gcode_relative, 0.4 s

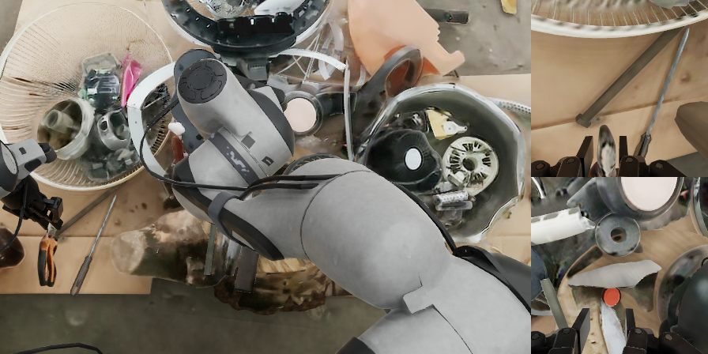R 515 50 72, 1 -16 -99, -30 -94 14, 35. L 388 477 -134, -31 -26 -91, 4 -96 26, 27. Camera 196 -17 1104, 27 3 -96, 11 -99 0

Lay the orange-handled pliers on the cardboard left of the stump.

T1 G91 G1 X0.6 Y-4.6 Z-21.0 A0.0 B0.0 C0.0 S36.0
T2 G91 G1 X0.3 Y0.0 Z-13.9 A0.0 B0.0 C0.0 S0.1
